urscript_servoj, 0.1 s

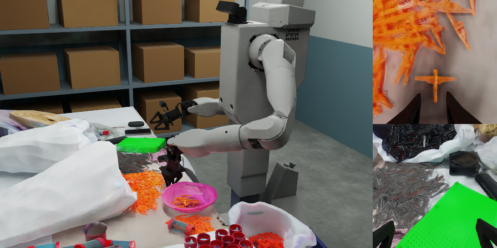R joints 32 -5 -3 126 -4 -26 0, 444 -251 156, 93 0 -37, 1 -100 2, 89. L joints 39 52 -72 -99 8 48 45, 487 183 23, 6 -19 -98, -97 -23 -1, 29. Camera 951 1708 897, -31 -89 -34, -94 33 0
servoj([0.5527, -0.0787, -0.0596, 2.1973, -0.0776, -0.4563, 0.0077]) # right
rq_move(2) # right
servoj([0.6862, 0.9051, -1.2594, -1.7205, 0.1451, 0.8436, 0.7863]) # left
rq_move(173) # left

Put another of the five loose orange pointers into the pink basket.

servoj([0.5528, -0.0814, -0.0660, 2.1966, -0.0817, -0.4559, 0.0117]) # right
servoj([0.6760, 0.8944, -1.2582, -1.7088, 0.1464, 0.8399, 0.7787]) # left
rq_move(186) # left
